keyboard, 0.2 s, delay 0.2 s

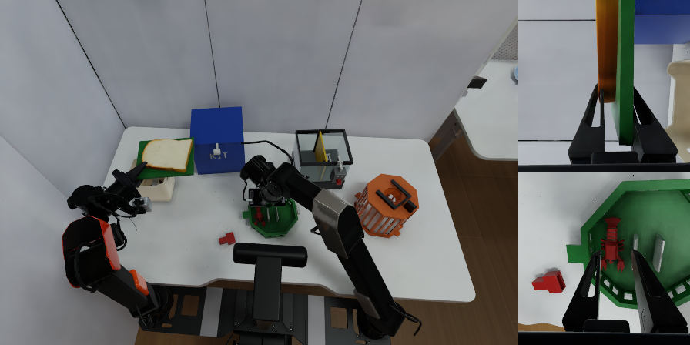R 15 854 447, -17 95 26, 98 15 9, 28. L -320 728 498, 55 0 83, 1 100 0, 18. Camera 933, 0 84 55, 100 0 0

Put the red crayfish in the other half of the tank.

R> a2 f6 s1 k1 l1 L> x18
